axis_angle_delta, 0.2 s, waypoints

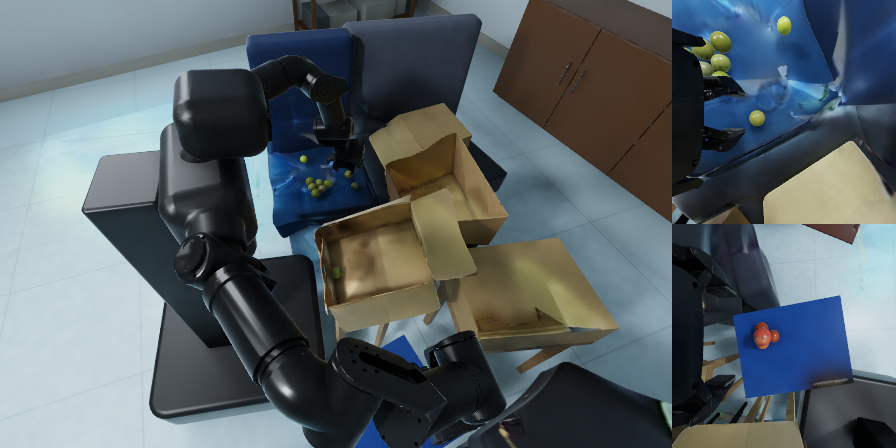R 352 -483 215, 0 0 -100, -3 100 0, 105. L 441 452 72, 14 28 -95, 89 -46 0, 53. Camera 110 -566 1126, 17 57 -80, 96 -28 0

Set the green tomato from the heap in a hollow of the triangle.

right position: 0.0 0.0 0.0
left position: 1.7 0.4 -1.0; rotation: 0.69 -0.48 -0.53 2.0; gripper: 5.4
